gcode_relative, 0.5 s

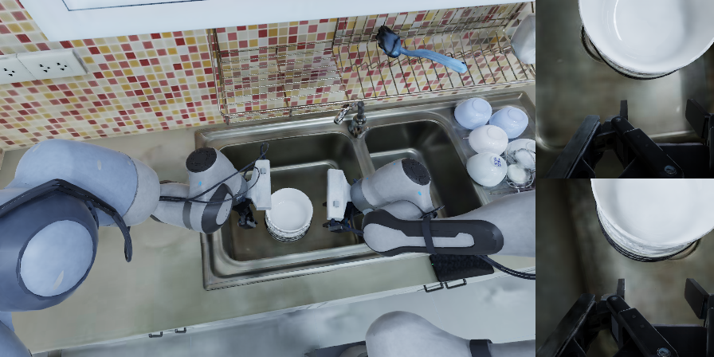R 420 -269 -39, 10 40 -91, 97 -23 1, 63. L 460 -52 -33, -3 -28 -96, -100 10 1, 63. Camera 128 -44 863, 44 -7 -90, -15 -99 0

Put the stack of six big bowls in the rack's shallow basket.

T1 G91 G1 X4.2 Y17.7 Z-69.0 A-0.2 B0.1 C-0.2 S64.0
T2 G91 G1 X-1.3 Y-16.9 Z-70.3 A0.2 B-0.2 C-0.6 S64.1
